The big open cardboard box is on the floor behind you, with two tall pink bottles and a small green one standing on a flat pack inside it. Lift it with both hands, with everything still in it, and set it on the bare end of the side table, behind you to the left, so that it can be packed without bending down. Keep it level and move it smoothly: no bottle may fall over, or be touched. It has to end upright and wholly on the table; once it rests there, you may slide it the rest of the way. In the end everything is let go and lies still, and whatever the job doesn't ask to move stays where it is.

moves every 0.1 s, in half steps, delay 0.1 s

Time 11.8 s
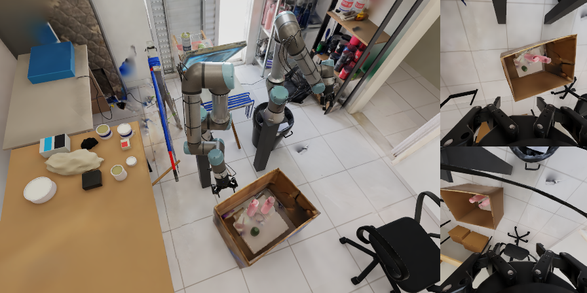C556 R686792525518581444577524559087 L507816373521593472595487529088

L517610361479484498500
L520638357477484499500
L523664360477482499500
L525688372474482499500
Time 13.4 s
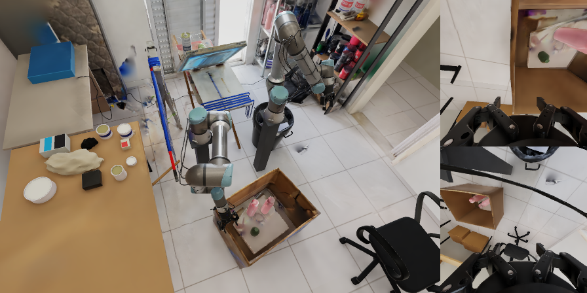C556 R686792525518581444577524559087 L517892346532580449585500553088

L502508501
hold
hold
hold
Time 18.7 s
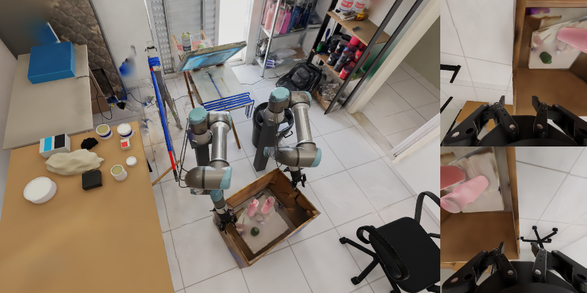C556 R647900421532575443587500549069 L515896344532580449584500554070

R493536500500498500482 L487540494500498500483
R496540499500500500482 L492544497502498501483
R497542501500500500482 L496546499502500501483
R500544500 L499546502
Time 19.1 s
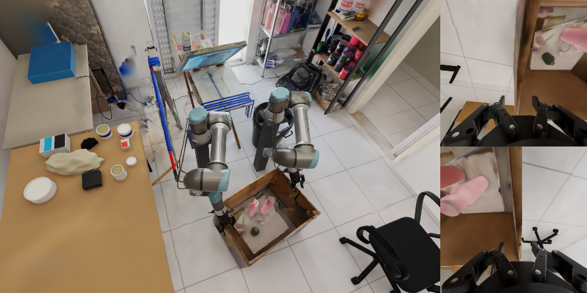C556 R647904421533575443587500550057 L513900343533580449584501554060

R500536500502500501494 L501538503500500500492
R500532500502500501488 L501534503500500500488
R500528500502500501488 L501530503501500498488
R501520503500500500460 L501524503501500498460
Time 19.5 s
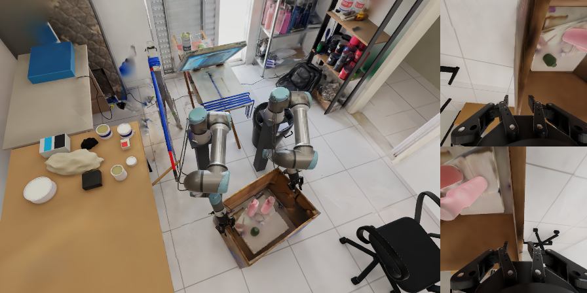C556 R647908421532575443587500550051 L513904343532580449584501554052

R501516503500500500460 L502518504501500498460
R501510503500500500460 L501512506501500498460
R500506500500500500460 L501508506500500500460
R500502500500500500473 L499506504500500500470
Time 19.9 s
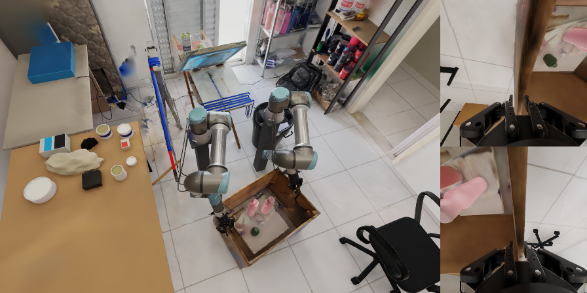C556 R647910421533575443587500550012 L513906343533579449584500554015

R498502499500500500487 L498504503502500501485
R502500501500500500487 L497504501502500501488
R502500501501500498487 L497504501502500501488
R502496501 L496500502502500501488
R502494501 L496496502
R502482501 L496484502
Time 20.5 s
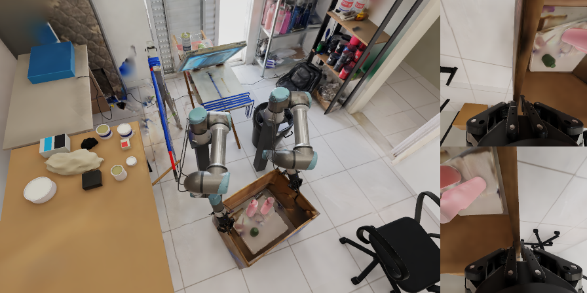C556 R647910421533575443587500550012 L514906343533580449584500555012

R502470501 L497472501
R502452501 L498454499
R501436498 L499438497
R501446498 L501446496
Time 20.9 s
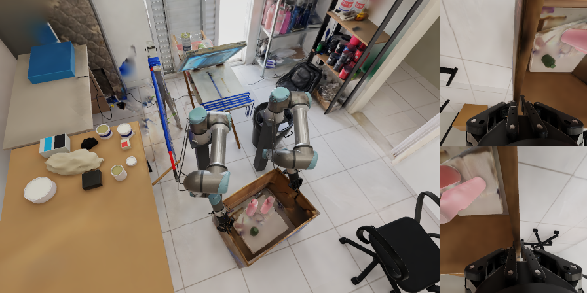C556 R646907421533576443587500550012 L513903344533580450584500555012

R501460498 L499460497
R501474498 L499474497
R503484499 L499486497
R503490499 L499490497
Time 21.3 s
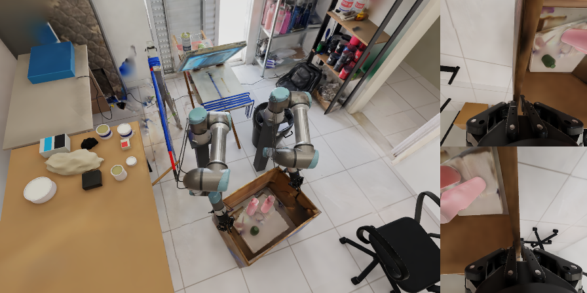C556 R646902421533576443587500550012 L513899344533580450584500555012

R501494498 L499494497
L499496497
L499496497
hold
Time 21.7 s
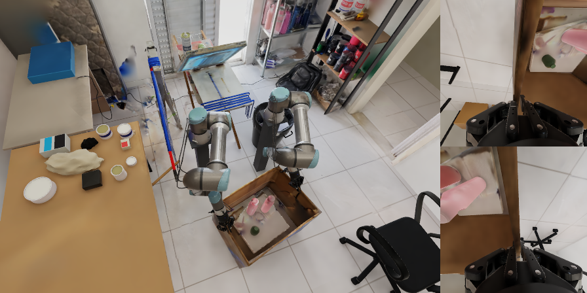C556 R646901421533575443587500550012 L513898343533580450584500555012

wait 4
R500482500 L498480499
R498460496 L494458501
R496426492500502500490 L489422502500502500490
R492396490 L486394503
R489364485500504500490 L479362503500504500490
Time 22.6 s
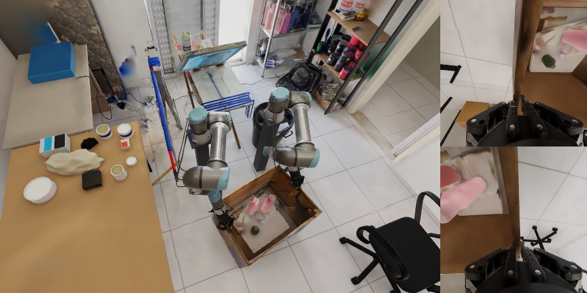C556 R646895420533575443587500550012 L512892343533580450584500554012

R485342483 L473340504500506500490
R479326481502506501490 L466324504500506500490
R483364486 L473362504
R479360485 L471358504
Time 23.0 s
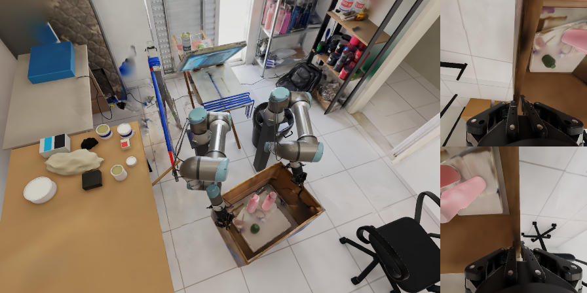C556 R644876418532575442588500548012 L509873344532580449585500552012

R477356484502506501490 L467354502500504500490
R472340481 L463338501
R467328477500506500490 L457324500500506500490
R474366482 L466362501
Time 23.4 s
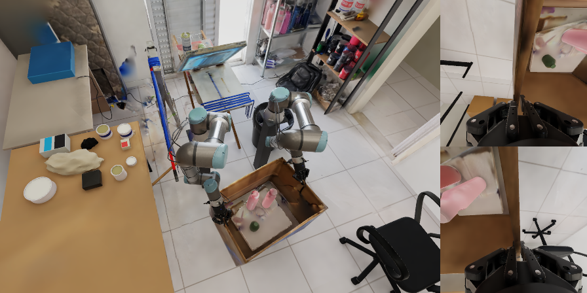C556 R642858415530576442589500546012 L505855344531580448586500551012

R469362481 L461358500
R464360478500504500490 L458356498500504500490
R456344475 L449342497
R448332469500506500490 L440330493500504500490
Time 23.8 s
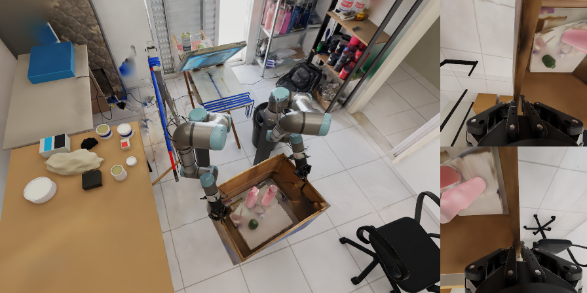C556 R638840413530575441589500545012 L500837343529580448587500549012

R458370476 L453368495
R454366476 L448364494
R448364474 L442362492500504500490
R441350469502504501490 L435348489
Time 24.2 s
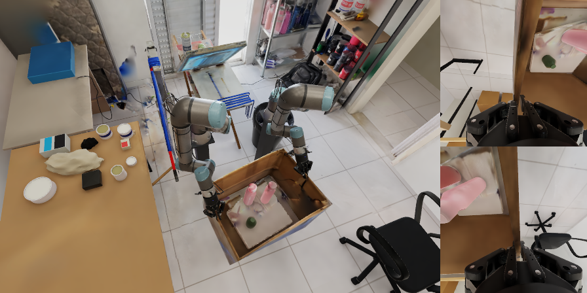C556 R633822410529575441590500543012 L493819342529580447588500548012

R432338465 L426334488498504499490
R446372473 L442372489
R441368472500504500490 L439366487498504499490
R437364469 L434362487
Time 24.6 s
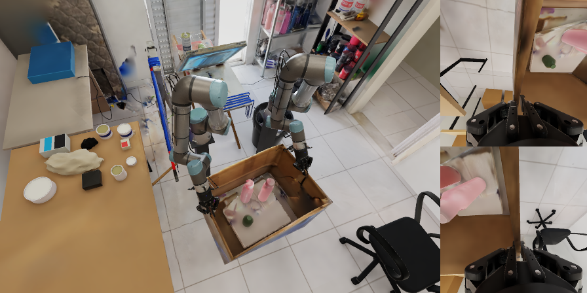C556 R626805406528576441591500542012 L485801341528580447589500547012

R428350463499506502490 L425350483500504500490
R420338458 L416336481
R436372466 L434372484
R433368467 L431368484500504500490
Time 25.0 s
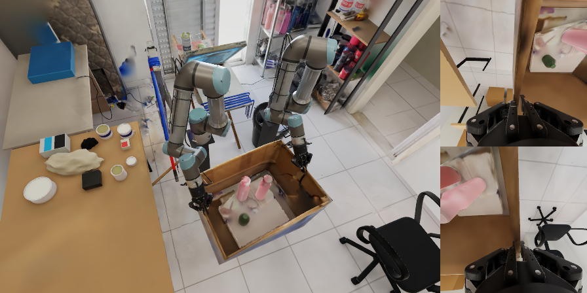C556 R618788402527575440591500540012 L476784339527580446589500545012

R430364464500504500490 L428364485
R423350460 L420352482
R438378467 L437380486
R434370465500504500490 L432372485500504500490
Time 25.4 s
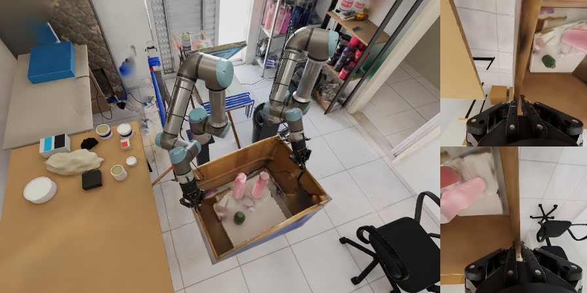C556 R610772398526575440592500539012 L467768337526580446590501544012

R430364464 L429366483
R423350460500506500490 L420352482498504499490
R438378467 L438380484
R433370467 L434372484498504499490
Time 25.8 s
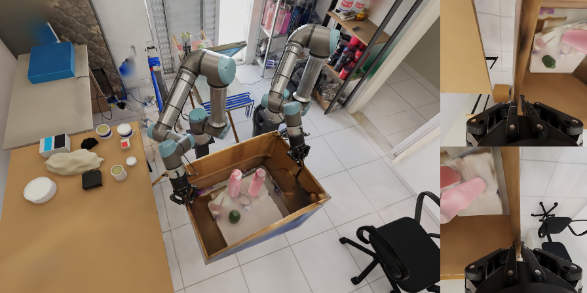C556 R602756394525575439593500538012 L459753336525580445591501542012

R432362465499506502490 L432364485
R425346464 L426348484500504500490
R438376470 L441376487
R434368469 L436370488
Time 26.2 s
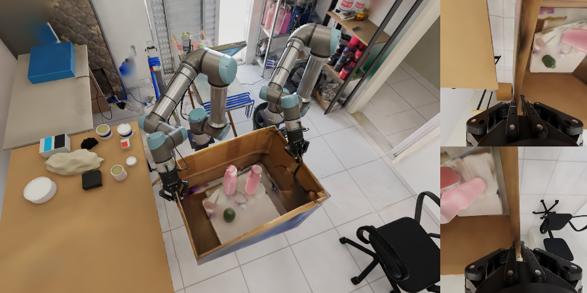C556 R595741390524575439593500536013 L450737334524580445591501541012

R430362467500504500490 L431364487501504498490
R413356457500506500490 L412358484
R427384465 L427386486
R414388459502506501490 L414390485499504497490
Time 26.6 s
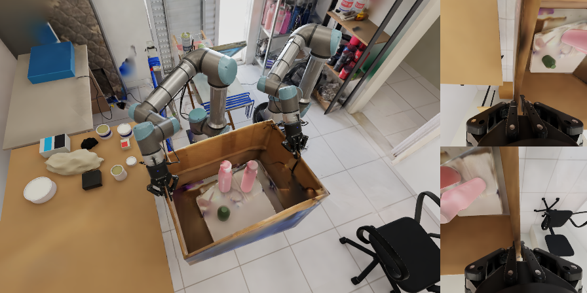C556 R587725386523575438594500535013 L441721333523580445592501539012

R425416464 L427418486
R432434465502506501490 L434438487498504499490
R441452469 L444454491
R446464473 L451466491500504500490
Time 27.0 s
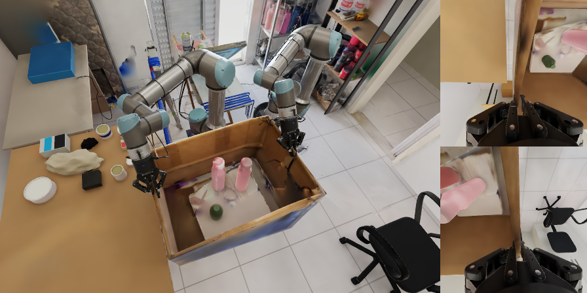C556 R579715382522575438594500533013 L432711332522580444593501537012

R449470475 L454474490
R451474476499504502490 L455476491
R452476475 L457478492501502498490
R454476476499504502490 L457480492
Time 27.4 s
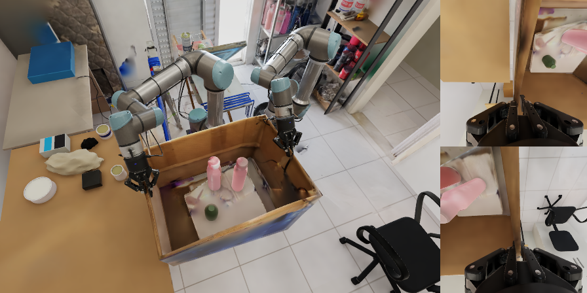C556 R574712380521575438595500532013 L426708331521580444593501536012

R452482475 L458484491499504497490
R450486473500504500490 L456490490
R450492473 L456494490
R449494472500506500490 L455496488
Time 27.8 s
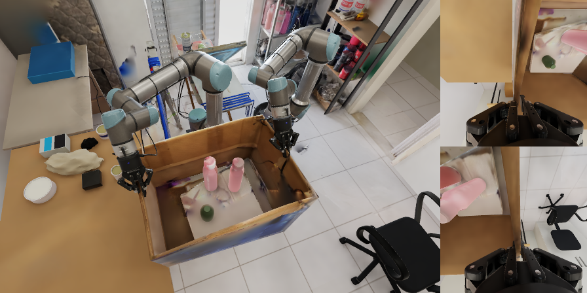C556 R569710377520575437595500531012 L421706330520580443594501535012

R449496472 L454498490500502500490
R449498472 L454498490500502500490
R447498471502506501490 L452500489500504500490
R449498472 L454500490
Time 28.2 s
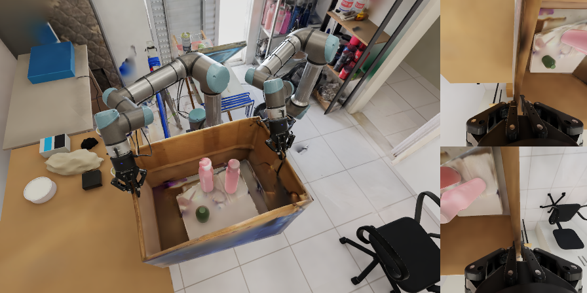C556 R564710374519575437596500529012 L415706330520580443594501534012

R449498472 L455500488
R449498472502506501490 L455500488501504498490
R447498471 L455502488
R447500471 L455502488
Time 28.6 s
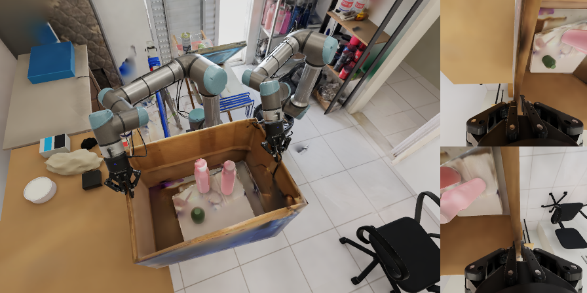C556 R559710371518575437596500528012 L410706329518580443595501532012

R447500471 L452502489499504497490
R446500473500504500490 L454502490
R446500473 L455502488
R449500472500506500490 L455500488
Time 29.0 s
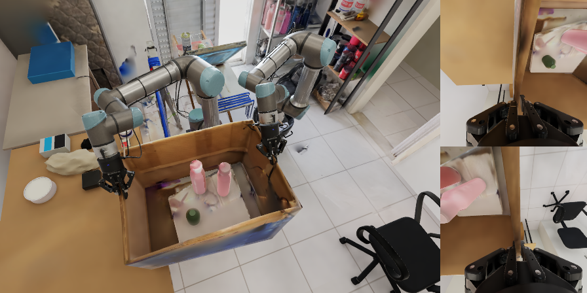C556 R554710368518575437596500526012 L404706328518580443595501530012

R449500472 L455502488500502500490
R449500472 L455502488
R447500471 L455502488500504500490
R446500473501506503490 L455502488
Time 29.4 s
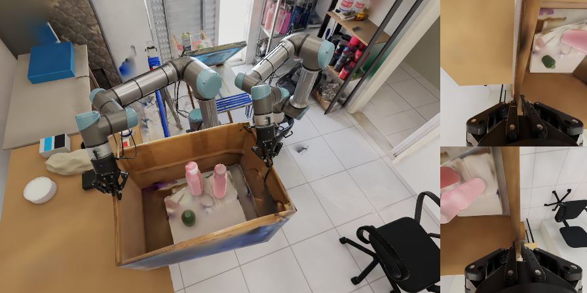C556 R549710365517575436597499525013 L398706327517580442596501529012

R446502473 L454502490
R446502473 L455502488
R446500473 L454502490499504497490
R446500473500504500490 L455502488
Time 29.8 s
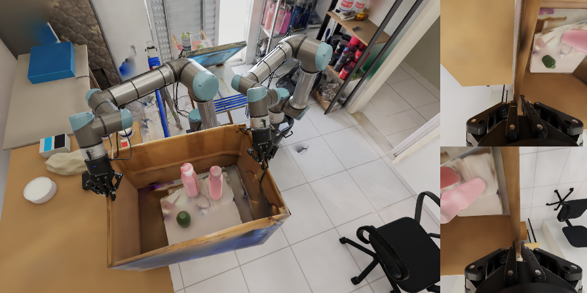C556 R544710362515575436597500523012 L392706326516580442596501528012

R448500474 L455502488
R448500474500506500490 L455502488
R448502474 L455502488501502498490
R448502474 L455502488
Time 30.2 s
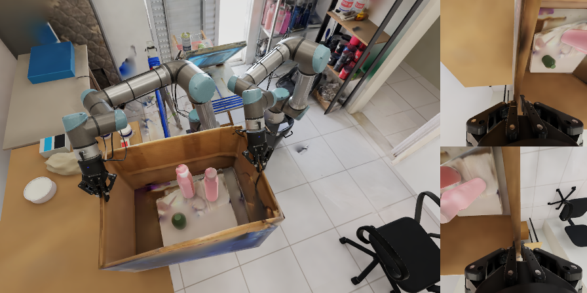C556 R538710359515575436598500522012 L386706325516580442596500526012

R446502473 L455502488500504500490
R446502473502504501490 L455502488
R446502473 L455504488
R448502474502506501490 L455502488
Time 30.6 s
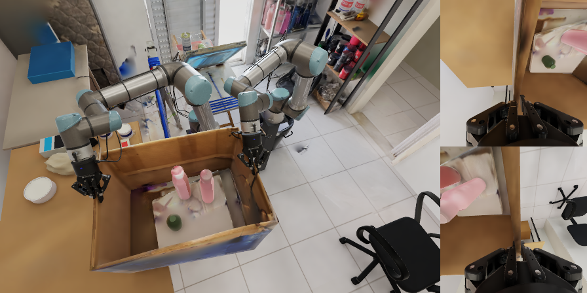C556 R533710356514575436598500521012 L381706325514580442597501525012

R446502476 L455502488498504499490
R446502476 L455504488
R446502476 L455504488
R446502476500504500490 L456502487
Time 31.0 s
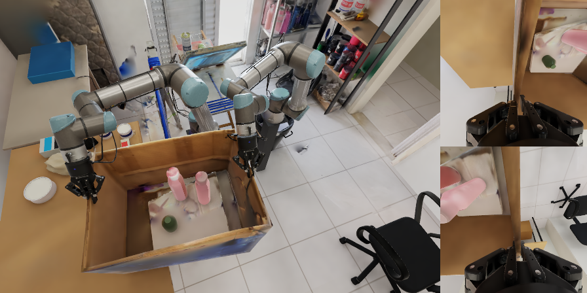C556 R528710353513575436598500519012 L375706324513580441597501523012

R445502474 L454502486501502498490
R446502476500504500490 L456502487
R446502476 L456502487501502498490
R446502476500506500490 L455504488
